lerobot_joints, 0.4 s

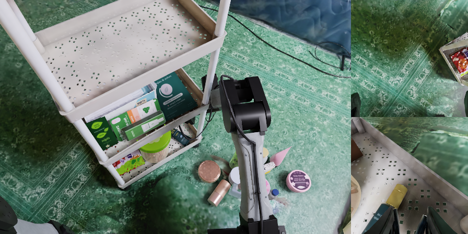R joints 5 149 89 -9 -60 -58, 459 -40 104, 9 88 -47, 98 -18 -13, 31. L joints 41 90 110 -89 18 36, 269 395 489, 46 -1 -89, 2 -100 2, 98. Camera -35 -34 945, 49 -2 -87, -4 -100 0
{"right_j1.pos": 5.3, "right_j2.pos": 149.3, "right_j3.pos": 88.6, "right_j4.pos": -8.5, "right_j5.pos": -59.6, "right_j6.pos": -57.9, "right_grip.pos": 31, "left_j1.pos": 41.0, "left_j2.pos": 90.0, "left_j3.pos": 109.8, "left_j4.pos": -89.1, "left_j5.pos": 17.9, "left_j6.pos": 36.4, "left_grip.pos": 100}

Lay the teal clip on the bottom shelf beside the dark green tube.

{"right_j1.pos": 5.1, "right_j2.pos": 150.0, "right_j3.pos": 89.7, "right_j4.pos": -8.7, "right_j5.pos": -59.9, "right_j6.pos": -57.8, "right_grip.pos": 28, "left_j1.pos": 41.0, "left_j2.pos": 90.0, "left_j3.pos": 109.8, "left_j4.pos": -89.1, "left_j5.pos": 17.9, "left_j6.pos": 36.4, "left_grip.pos": 100}
